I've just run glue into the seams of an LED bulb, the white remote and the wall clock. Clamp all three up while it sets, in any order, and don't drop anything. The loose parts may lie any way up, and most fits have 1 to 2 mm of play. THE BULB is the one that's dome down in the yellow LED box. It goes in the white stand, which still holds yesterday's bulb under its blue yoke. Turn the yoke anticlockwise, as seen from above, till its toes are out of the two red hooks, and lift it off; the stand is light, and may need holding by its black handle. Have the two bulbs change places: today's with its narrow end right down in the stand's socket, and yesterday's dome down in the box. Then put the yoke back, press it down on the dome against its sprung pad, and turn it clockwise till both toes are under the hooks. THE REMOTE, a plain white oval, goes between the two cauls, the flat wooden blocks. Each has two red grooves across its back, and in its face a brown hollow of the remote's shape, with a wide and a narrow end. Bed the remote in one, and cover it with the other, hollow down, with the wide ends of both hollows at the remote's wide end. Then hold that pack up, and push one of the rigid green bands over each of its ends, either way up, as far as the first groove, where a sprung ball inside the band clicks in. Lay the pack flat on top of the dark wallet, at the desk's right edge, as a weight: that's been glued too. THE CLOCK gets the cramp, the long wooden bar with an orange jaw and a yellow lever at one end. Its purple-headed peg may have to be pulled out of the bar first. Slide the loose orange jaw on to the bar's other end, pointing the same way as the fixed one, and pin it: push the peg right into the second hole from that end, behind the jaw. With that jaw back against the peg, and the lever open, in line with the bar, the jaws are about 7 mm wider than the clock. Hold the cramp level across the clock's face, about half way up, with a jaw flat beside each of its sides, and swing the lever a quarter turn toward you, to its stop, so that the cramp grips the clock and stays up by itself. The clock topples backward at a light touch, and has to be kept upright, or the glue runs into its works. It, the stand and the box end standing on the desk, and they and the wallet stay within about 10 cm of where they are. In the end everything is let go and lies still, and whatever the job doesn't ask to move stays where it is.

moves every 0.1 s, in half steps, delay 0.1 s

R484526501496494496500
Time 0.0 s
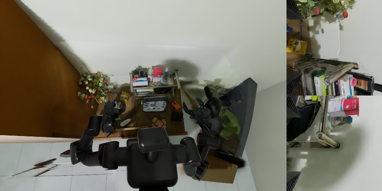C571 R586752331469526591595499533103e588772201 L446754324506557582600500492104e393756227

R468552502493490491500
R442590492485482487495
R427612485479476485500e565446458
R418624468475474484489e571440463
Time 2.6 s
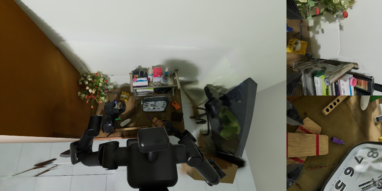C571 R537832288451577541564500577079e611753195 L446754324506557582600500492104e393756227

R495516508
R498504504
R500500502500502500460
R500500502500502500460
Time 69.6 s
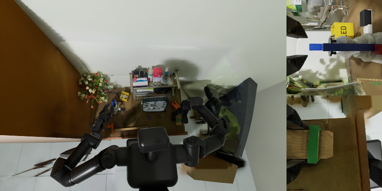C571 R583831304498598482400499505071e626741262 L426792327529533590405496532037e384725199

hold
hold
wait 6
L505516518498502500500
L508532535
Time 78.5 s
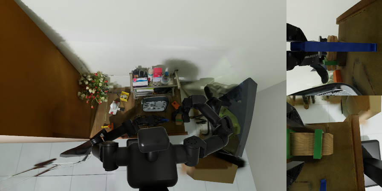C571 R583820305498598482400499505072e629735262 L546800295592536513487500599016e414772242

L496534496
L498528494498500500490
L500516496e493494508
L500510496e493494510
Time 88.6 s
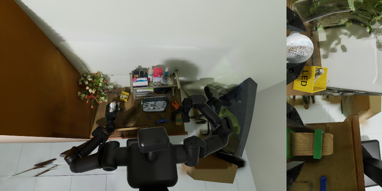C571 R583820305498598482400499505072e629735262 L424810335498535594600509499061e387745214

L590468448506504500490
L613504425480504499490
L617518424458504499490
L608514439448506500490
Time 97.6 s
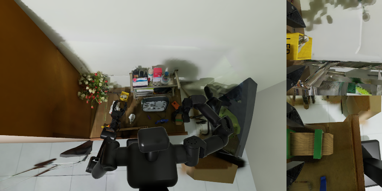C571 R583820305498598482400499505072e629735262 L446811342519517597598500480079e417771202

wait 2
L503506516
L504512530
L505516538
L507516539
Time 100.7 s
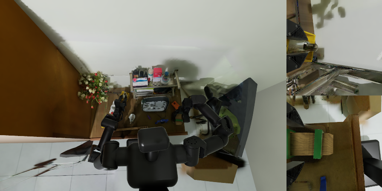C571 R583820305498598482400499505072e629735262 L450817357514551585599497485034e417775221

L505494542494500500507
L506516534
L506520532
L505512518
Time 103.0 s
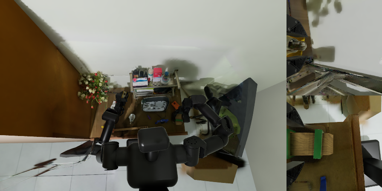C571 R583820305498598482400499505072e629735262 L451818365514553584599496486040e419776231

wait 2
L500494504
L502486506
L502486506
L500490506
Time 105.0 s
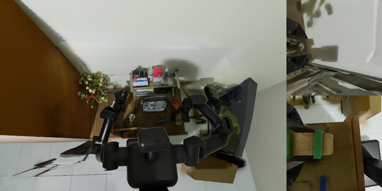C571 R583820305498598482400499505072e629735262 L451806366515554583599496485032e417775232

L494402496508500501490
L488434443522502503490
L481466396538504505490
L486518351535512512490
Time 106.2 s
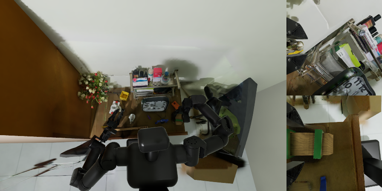C571 R583820305498598482400499505072e629735262 L447794311548511587563565457032e401746186

L506536444502536560490
L507536454496534562490
L509536459494532562490
L511540463490530559490
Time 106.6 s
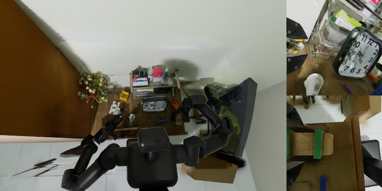C571 R583820305498598482400499505072e629735262 L449803301558538572515582445032e395736187

L512544467488530559490
L516546473486528561490
L516548477484526561490
L521548481482524559490
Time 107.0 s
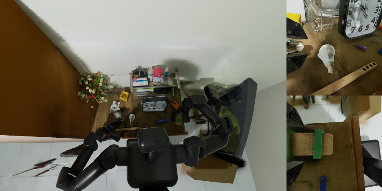C571 R583820305498598482400499505072e629735262 L450814295545570555467570437032e390732192

L523552486480524559490
L527550490480522555490
L526548496480522553490
L522532507487518539490
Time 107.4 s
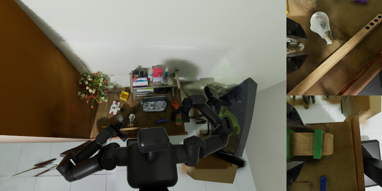C571 R583820305498598482400499505072e629735262 L452828289516592535434536435032e386738206

L517520521494512530490
L515506521501504512490
L513498515
L502498506
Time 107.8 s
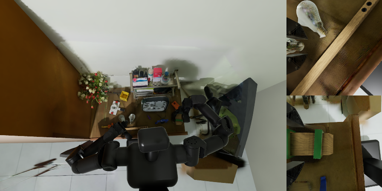C571 R583820305498598482400499505072e629735262 L454830291506595532426526438032e390749213

hold
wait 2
L496508504503496512490
L491514507508492523490
L502518506510492523490
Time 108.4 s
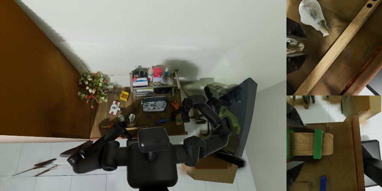C571 R583820305498598482400499505072e629735262 L452832293496593536426521436032e393753212

L500518504510494523490
L504518502505496512490
L506518498
L500508502
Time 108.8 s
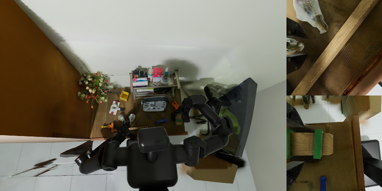C571 R583820305498598482400499505072e629735262 L451835293485591539426516435032e399760210

hold
hold
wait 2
L502500500500500502520
L502500500500500502520
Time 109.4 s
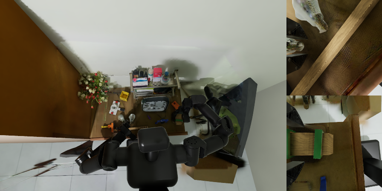C571 R583820305498598482400499505072e629735262 L451835293485591539426516435032e399760210

L502502500500500500517
L498502500500500500507
L498500498
hold
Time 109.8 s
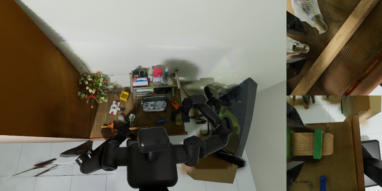C571 R583820305498598482400499505072e629735262 L452836293485591539426516435050e400760210

hold
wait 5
L502478496
L505458492
L500444500492502495505
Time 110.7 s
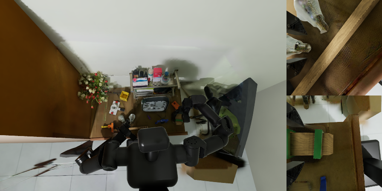C571 R583820305498598482400499505072e629735262 L452831292484591539426516435050e398759212

L491440507481504491505
L471454538471506488521
L462476558463506485519
L451490573467504486524
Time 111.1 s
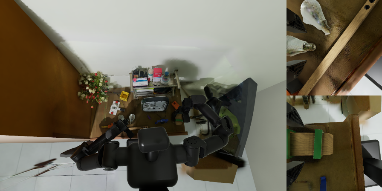C571 R583820305498598482400499505072e629735262 L450825293496599514424506435067e393755222

L455498571469504486516
L462504556475502490510e497490580
L477506547483502491500e500488566
L486502527492502495500
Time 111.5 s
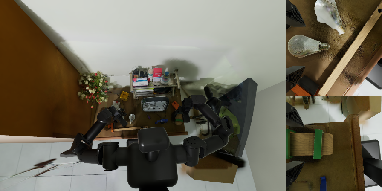C571 R583820305498598482400499505072e629735262 L443826302506600494422501437082e392754235

L495498516
hold
hold
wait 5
L498524498
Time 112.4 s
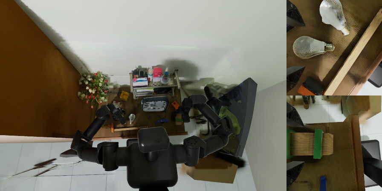C571 R583820305498598482400499505072e629735262 L442826304506600494423501437082e392754238

L496546498504500502500
L496554494
L503550490
L500530494e502500504
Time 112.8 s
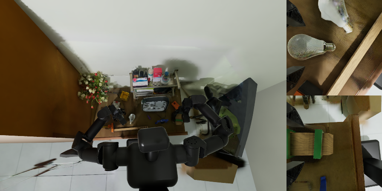C571 R583820305498598482400499505072e629735262 L442835304505600496423501437082e393755238

L500510496e496494504
L496498502500500500460
L498498502500500500460
L498500500500500500460
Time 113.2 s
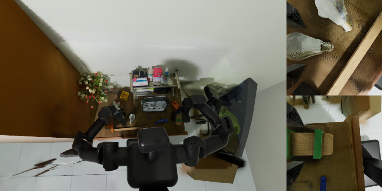C571 R583820305498598482400499505072e629735262 L442837303506600495423501437056e393755238

L498500500500500500460
L498500500500500500460
L500500500500500500460
hold
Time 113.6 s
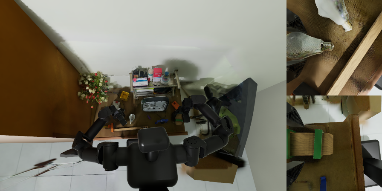C571 R583820305498598482400499505072e629735262 L442837303506600495423501437057e392754238

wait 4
L500474500
L500448500
L495434512526498508490
L489432517547496515490
L490440505555498518490
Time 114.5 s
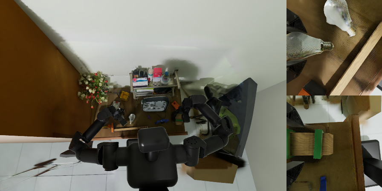C571 R583820305498598482400499505072e629735262 L441824307500599513424509435057e389749233

L488450505561496520490
L486460503561494522490
L488468503559492522490
L483476511555486522490
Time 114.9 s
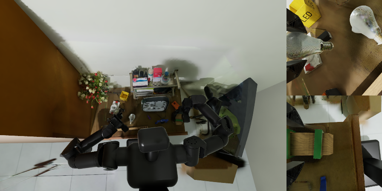C571 R583820305498598482400499505072e629735262 L435812315481578559424526441057e387745221

L481480521555482522490
L465486542546478531490
L454492557539472539490e586600496
L453496569517474545490
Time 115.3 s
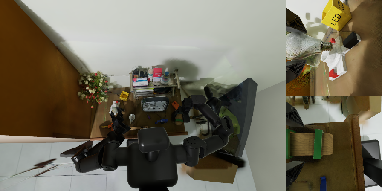C571 R583820305498598482400499505072e629735262 L427806323455544578425529440057e397758215

L457508565493478550490
L472496554489488539490
L488498535490494527490
L497498516495498514490
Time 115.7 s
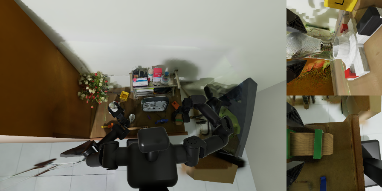C571 R583820305498598482400499505072e629735262 L420808332436533569427502431057e406768223

L501498508
hold
hold
hold
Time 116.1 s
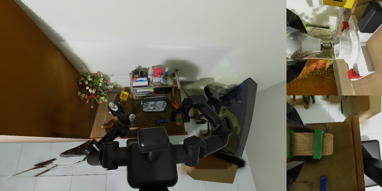C571 R583820305498598482400499505072e629735262 L420808333435532569427501431057e407769225

L500520504494506496490
L496538506490512493490
L490542503494508498490
L492544499
L498540498
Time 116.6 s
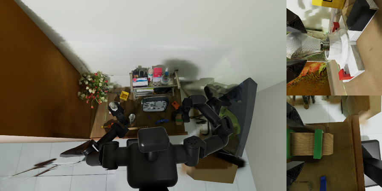C571 R583820305498598482400499505072e629735262 L420816334440537571424501435057e406768224

L502534496
L500518498
L500508498
hold
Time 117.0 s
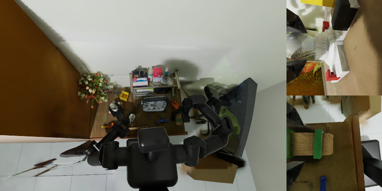C571 R583820305498598482400499505072e629735262 L420820334440537571424500435057e408770224

hold
L500500498500500500522
L500500498500500500522
L500500500500500500519
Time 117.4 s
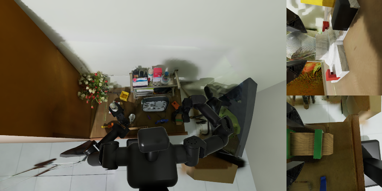C571 R583820305498598482400499505072e629735262 L420820334440537571424500435069e408770224

L500500500500500500508
hold
hold
hold
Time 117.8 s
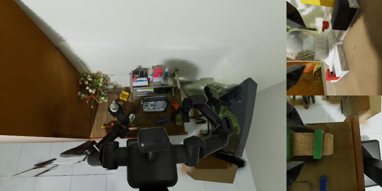C571 R583820305498598482400499505072e629735262 L420820334440537571424500435077e407769223

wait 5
L511476489
L520454477
L527458464509498481500
L527474452517496461500
L520500445520494445500
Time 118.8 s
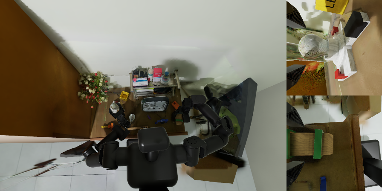C571 R583820305498598482400499505072e629735262 L425812328444540573426516434077e406767218

L514516447522492437500
L510524447520490437500
L512524447518490437500
L513522451518490437500
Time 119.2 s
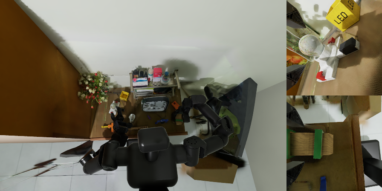C571 R583820305498598482400499505072e629735262 L428814319462550578449559438077e404763206

L515520453516488437500
L517516455514488435493
L519512457514488435493
L519512457512486437491e490450443
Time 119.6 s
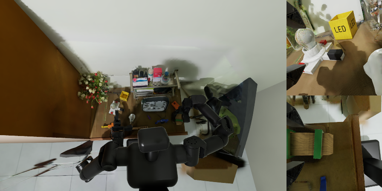C571 R583820305498598482400499505072e629735262 L432818312481553583490583445072e403756196

L521510459510486435494e500448436
L521510459508484434492
L519510459506484434494
L523510461502482434491
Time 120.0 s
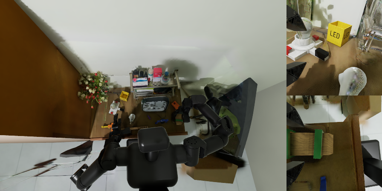C571 R583820305498598482400499505072e629735262 L440820305500552586538579452064e403747185

L521514461498482436494
L531514462494480435490
L535514462490478437492
L550512465484476439490
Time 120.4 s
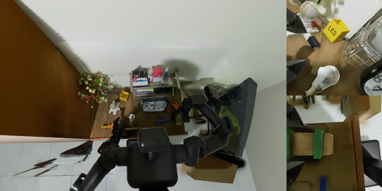C571 R583820305498598482400499505072e629735262 L447822297513551585576549458054e410743175

L561514464478472442494
L570510469475470450500
L576510469471468456500
L561504480476474468500
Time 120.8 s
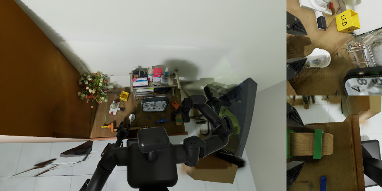C571 R583820305498598482400499505072e629735262 L461826289516562577595510471048e421745169

L545496491485480481500
L522496499495490492500
L510496503
hold
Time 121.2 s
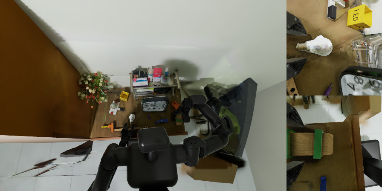C571 R583820305498598482400499505072e629735262 L466826288515566574598501479048e429748168

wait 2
L503520510
L507544520500498498500
L508550525
L506544526
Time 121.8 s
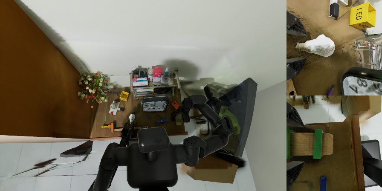C571 R583820305498598482400499505072e629735262 L467833290515566574598500480048e430752170

L505524516
L503506508
L502498502502500500460
L500500500500500500460
